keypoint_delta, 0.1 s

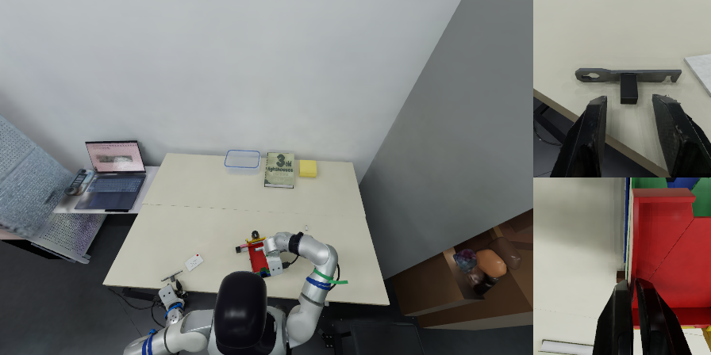R -5 898 314, -5 98 21, -97 0 -26, 2. L -416 1003 222, -43 37 82, 88 -1 47, 30. Camera 1021, -2 79 62, 100 2 0

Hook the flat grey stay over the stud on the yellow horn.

R500500500495500499504500501 L496503507496500497504500502
